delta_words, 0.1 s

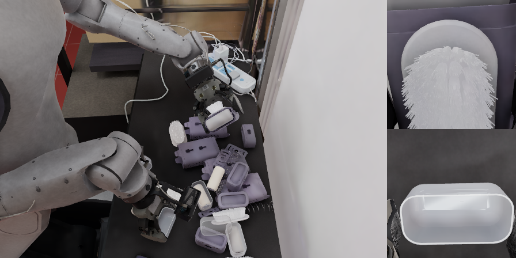R -68 728 309, 38 91 -14, -34 0 -94, 83. L 76 579 514, 38 25 -89, -84 50 -22, 85. Camera 753, 0 76 65, 100 0 0

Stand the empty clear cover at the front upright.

R right 0 tipaway 0 open 9 L right 0 tipaway 0 close 40
